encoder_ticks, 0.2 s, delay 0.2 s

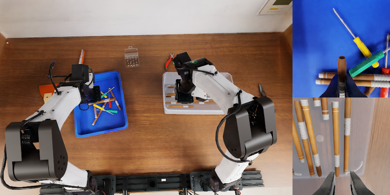R joints 18 112 83 -62 -3 110, 338 -134 73, -5 5 -100, -100 4 5, 18. L joints 0 100 62 -33 -2 -6, 370 260 50, 28 3 -96, 12 -99 0, 7. Camera 67 30 794, 37 -2 -93, -3 -100 1
2252,3324,2989,1342,2011,3298,18,2053,3188,2750,1675,2026,1983,7

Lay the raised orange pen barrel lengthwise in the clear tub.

2270,3168,2956,1374,2015,3288,18,2040,3002,2594,1847,2003,1987,0
